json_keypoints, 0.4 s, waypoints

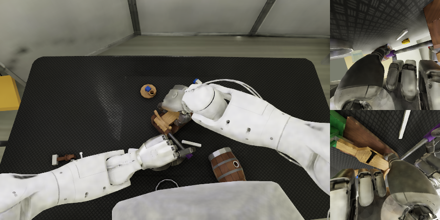R 496 29 50, 0 -2 -100, -77 -64 1, 38, tips -43 -74 200, -40 -120 200, -18 -77 99, 1 -78 93, 19 -85 82. L 364 -17 51, 27 -71 -66, 48 -50 73, 15, tips -43 86 193, -43 110 195, -21 74 101, -1 77 95, 18 83 84. Camera 176 52 786, 42 0 -91, 1 -100 0
{"right": {"points": [496.2, 31.1, 170.4, 518.6, 47.8, 50.1, 473.8, 10.7, 50.7], "thumb": [-42.9, -74.0, 200.1], "index": [-39.7, -119.7, 200.3], "middle": [-18.5, -76.9, 99.2], "ring": [1.3, -78.3, 93.2], "little": [19.1, -84.8, 82.0]}, "left": {"points": [332.2, 67.4, 130.3, 372.6, -26.0, 64.3, 355.8, -8.5, 38.6], "thumb": [-42.8, 86.0, 193.0], "index": [-43.1, 110.0, 195.0], "middle": [-21.0, 74.2, 101.4], "ring": [-1.0, 76.8, 94.7], "little": [17.6, 82.9, 83.6]}}

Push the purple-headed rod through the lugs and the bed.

{"right": {"points": [497.7, 29.2, 172.0, 525.2, 49.6, 51.8, 471.2, 5.1, 52.3], "thumb": [-45.4, -68.8, 201.3], "index": [-41.0, -123.3, 201.0]}, "left": {"points": [332.3, 67.3, 130.4, 369.0, -22.2, 58.7, 359.5, -12.2, 44.2], "thumb": [-42.9, 85.7, 193.2], "index": [-43.2, 110.2, 195.1], "little": [17.5, 83.1, 83.5]}}
